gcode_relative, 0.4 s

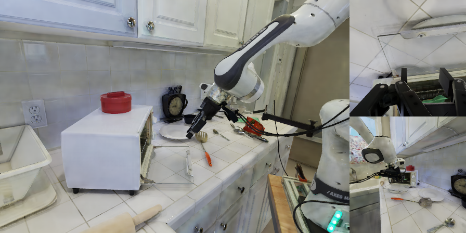R 494 -51 124, 50 15 -85, -21 98 5, 49. Camera 332 655 418, 29 -91 -29, -95 -32 4

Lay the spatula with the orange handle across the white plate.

G91 G1 X-19.1 Y-12.9 Z-6.7 A2.4 B7.3 C-22.2 S49.5
